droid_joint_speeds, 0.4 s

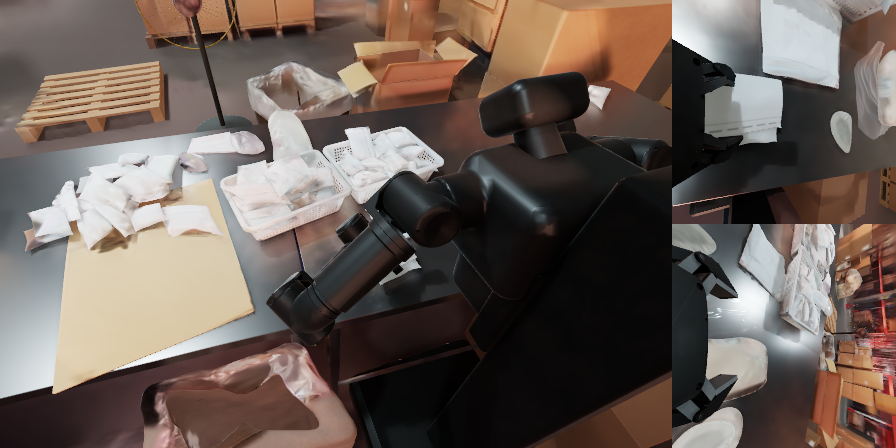R joints 23 -22 -41 -134 -5 55 58, 353 -422 195, 74 32 -59, 39 -92 -1, 107. L joints 10 53 -35 -136 -8 47 -45, 222 111 25, 6 -52 -85, -99 -12 0, 68. Camera -350 489 899, 66 -21 -72, -31 -95 0

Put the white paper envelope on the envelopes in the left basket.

[0.00, 0.00, 0.00, 0.00, 0.00, 0.00, 0.00, 0.00, 0.00, 0.06, 0.53, -0.35, 0.31, 0.39, -0.16, 0.74]
